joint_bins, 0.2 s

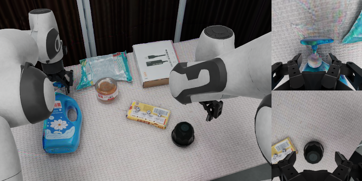R joints -11 -13 7 -157 2 144 8, 385 -284 144, -1 0 -100, -87 -50 1, 85. L joints -4 49 -5 -80 5 116 -44, 665 162 34, -22 4 -97, -19 -98 1, 58. Camera -111 45 949, 61 -15 -78, -24 -97 0

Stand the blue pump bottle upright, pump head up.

128 128 128 128 128 128 128 255 128 128 128 128 128 128 128 162
